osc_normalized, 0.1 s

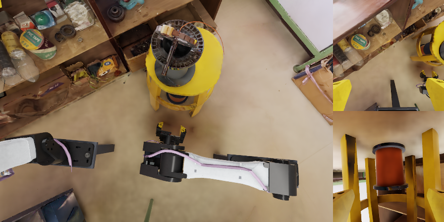R 145 -32 140, 83 -7 -55, 11 99 4, 93. L 273 355 785, 43 0 -90, 2 -100 1, 94. Camera 57 -12 1041, 18 2 -98, 9 -100 0

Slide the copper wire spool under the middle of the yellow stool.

done
